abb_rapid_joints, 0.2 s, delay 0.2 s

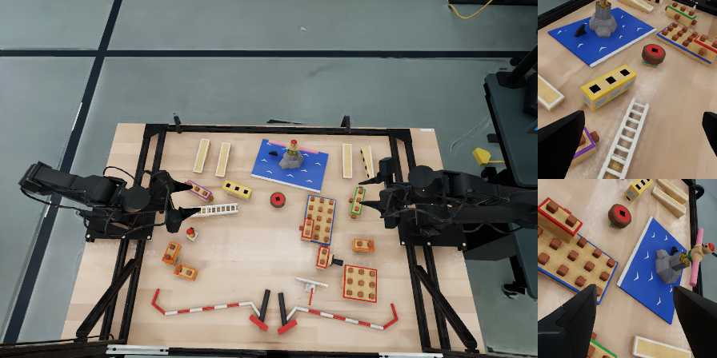R joints -6 25 30 -40 9 -38, 50 -245 189, 23 79 -57, 81 17 56, 50. L joints -14 18 19 -36 -30 -31, 33 249 155, 30 -81 -50, -89 -43 17, 80. Camera -307 13 1034, 42 1 -91, 2 -100 0
T_ROB_R: MoveAbsJ [-5.7,25.3,29.9,-39.7,8.6,-37.5], vmax, fine, tool0;
T_ROB_R: g_MoveTo 49.5;
T_ROB_L: MoveAbsJ [-13.8,18.2,19.3,-36.4,-29.7,-30.8], vmax, fine, tool0;
T_ROB_L: g_MoveTo 79.8;

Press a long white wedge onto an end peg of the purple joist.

T_ROB_R: MoveAbsJ [-10.3,31.1,33.2,-42.5,8.2,-48.1], vmax, fine, tool0;
T_ROB_R: g_MoveTo 43.7;
T_ROB_L: MoveAbsJ [-12.4,22.4,21.8,-39.7,-29.2,-35.0], vmax, fine, tool0;
T_ROB_L: g_MoveTo 78.0;
